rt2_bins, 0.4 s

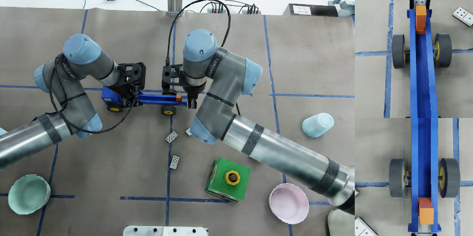R 543 -74 54, 0 -1 -100, 100 -3 0, 21. L 549 115 42, 0 -34 -94, -100 1 -1, 33. Camera 195 -22 807, 35 0 -94, 2 -100 1

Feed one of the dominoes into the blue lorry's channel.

0 129 130 128 128 128 128 255 128 128 128 128 128 128 255
